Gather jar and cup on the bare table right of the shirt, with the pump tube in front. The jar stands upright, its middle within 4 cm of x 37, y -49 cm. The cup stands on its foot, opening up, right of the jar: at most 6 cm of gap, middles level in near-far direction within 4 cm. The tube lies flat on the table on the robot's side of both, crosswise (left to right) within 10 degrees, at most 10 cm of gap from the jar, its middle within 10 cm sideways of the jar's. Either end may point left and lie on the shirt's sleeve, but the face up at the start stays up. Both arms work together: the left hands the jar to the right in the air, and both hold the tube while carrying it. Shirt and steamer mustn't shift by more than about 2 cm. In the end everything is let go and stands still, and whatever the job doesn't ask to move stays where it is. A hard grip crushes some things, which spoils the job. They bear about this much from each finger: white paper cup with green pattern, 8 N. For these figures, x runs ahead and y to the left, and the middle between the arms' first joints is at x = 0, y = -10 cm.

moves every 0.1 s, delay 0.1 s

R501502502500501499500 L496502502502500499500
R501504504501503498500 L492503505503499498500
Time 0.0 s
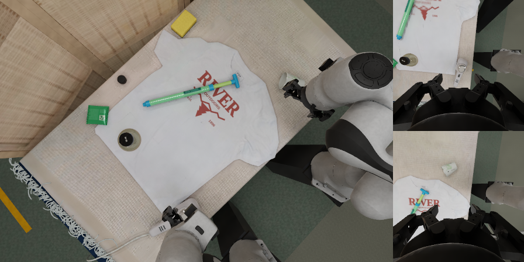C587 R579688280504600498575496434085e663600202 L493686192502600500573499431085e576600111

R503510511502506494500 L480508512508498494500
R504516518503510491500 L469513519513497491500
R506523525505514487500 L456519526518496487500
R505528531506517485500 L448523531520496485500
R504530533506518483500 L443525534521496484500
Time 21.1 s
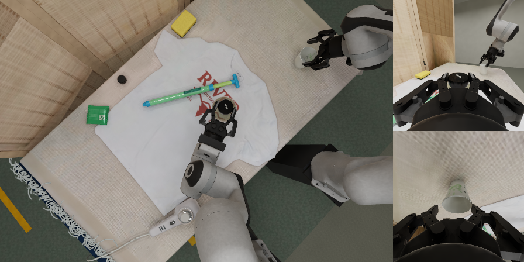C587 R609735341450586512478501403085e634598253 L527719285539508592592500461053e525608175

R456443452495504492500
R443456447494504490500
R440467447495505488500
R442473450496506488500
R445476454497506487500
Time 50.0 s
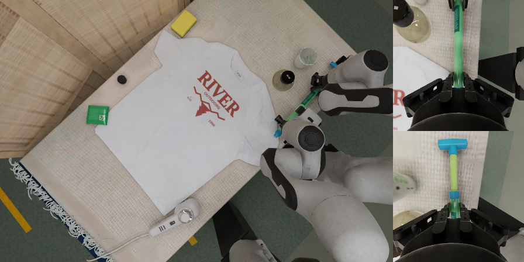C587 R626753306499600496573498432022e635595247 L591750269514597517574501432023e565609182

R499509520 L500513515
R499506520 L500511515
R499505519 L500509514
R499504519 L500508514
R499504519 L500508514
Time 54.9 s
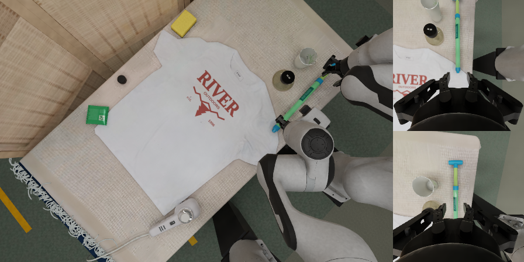C587 R625723311498600497574499433046e640593216 L582721264516597517573500432046e557596158

R502499500
hold
hold
hold
hold
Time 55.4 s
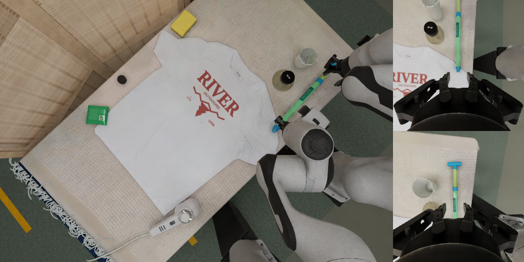C587 R625722311499600498573499432046e641593216 L582721264516597517573500432046e557596158

hold
hold
hold
hold
hold
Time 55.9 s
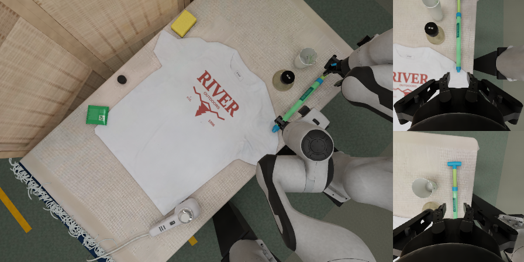C587 R625722311499600497573499432046e641593215 L582721264516597518574501432046e557596158

hold
hold
hold
hold
hold
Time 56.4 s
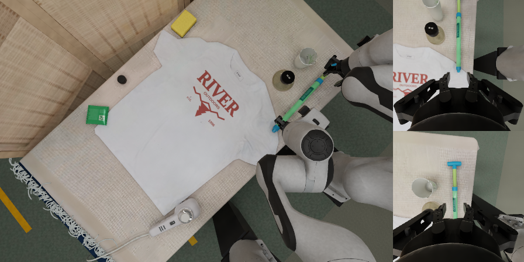C587 R625722310499600498573499432046e641593215 L582721264516597518574501432046e557596158

hold
hold
hold
hold
hold
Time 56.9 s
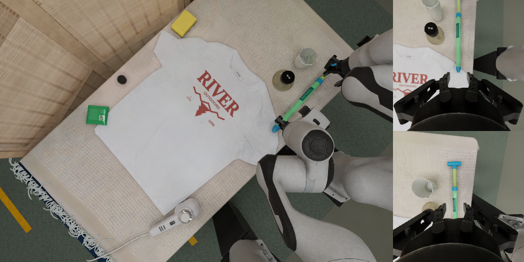C587 R625722310499600498573499432046e641593215 L582721264516597518573501432046e557596158

done
